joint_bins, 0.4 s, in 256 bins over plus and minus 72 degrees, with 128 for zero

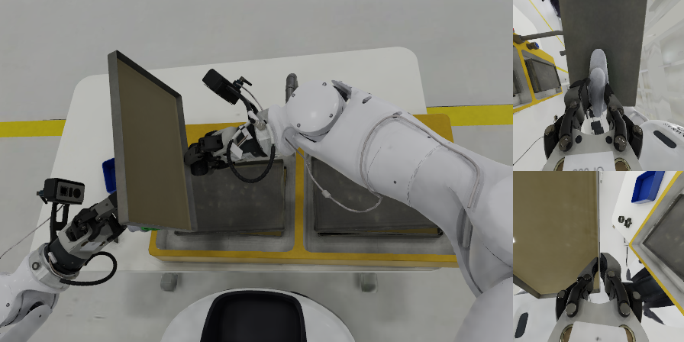R joints -20 -55 -8 -72 56 -19 48, 437 19 298, -8 95 -32, 22 -29 -93, 3. L joints 107 -50 -66 -109 -26 -31 -20, 352 93 346, 60 -77 23, -22 12 97, 23. Camera 145 -211 867, 42 17 -89, 4 -98 -17

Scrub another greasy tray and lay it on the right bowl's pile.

128 128 128 128 128 128 128 0 112 125 129 137 120 135 121 0
